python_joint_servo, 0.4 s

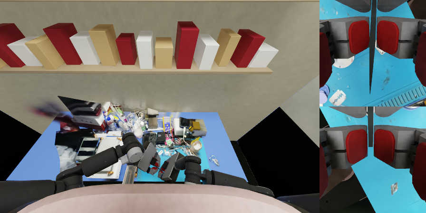R joints -92 102 -166 79 -5 -71 -166, 249 -12 60, 9 31 -95, 87 -49 -8, 8. L joints -100 -112 148 -64 -11 74 59, 270 20 66, -9 -31 -95, -88 48 -7, 7. Torso joints 246. Base. Camera 79 0 943, 66 0 -75, 0 -100 0
right.servo_j([-1.609, 1.781, -2.892, 1.377, -0.096, -1.241, -2.891])
right.gripper.move(0.008)
left.servo_j([-1.738, -1.950, 2.586, -1.111, -0.193, 1.294, 1.026])
left.gripper.move(0.007)
torso.move(0.246)
base.move(0.000, 0.000, 0.000)

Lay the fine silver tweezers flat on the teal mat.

right.servo_j([-1.613, 1.777, -2.892, 1.377, -0.097, -1.244, -2.889])
right.gripper.move(0.025)
